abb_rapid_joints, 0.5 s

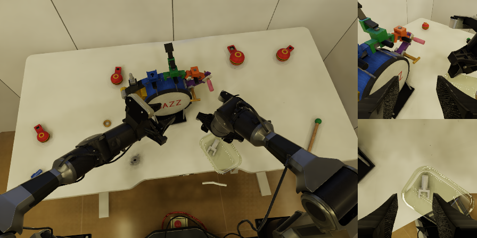R joints 31 94 -65 -6 56 64, 296 -149 120, 20 2 -98, -51 -85 -12, 48. L joints -39 86 -48 49 -15 -45, 324 5 212, 58 -70 -41, -76 -65 3, 51. Camera -7 -15 868, 43 -3 -90, -7 -100 -1
T_ROB_R: MoveAbsJ [31.4,94.1,-64.8,-6.1,55.6,63.8], vmax, fine, tool0;
T_ROB_R: g_MoveTo 48.0;
T_ROB_L: MoveAbsJ [-39.0,85.9,-48.2,48.7,-14.7,-44.8], vmax, fine, tool0;
T_ROB_L: g_MoveTo 50.8;

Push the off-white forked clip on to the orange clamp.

T_ROB_R: MoveAbsJ [35.1,101.0,-62.8,-12.4,54.0,74.2], vmax, fine, tool0;
T_ROB_R: g_MoveTo 47.9;
T_ROB_L: MoveAbsJ [-36.5,83.1,-45.4,54.2,-16.9,-37.4], vmax, fine, tool0;
T_ROB_L: g_MoveTo 50.0;
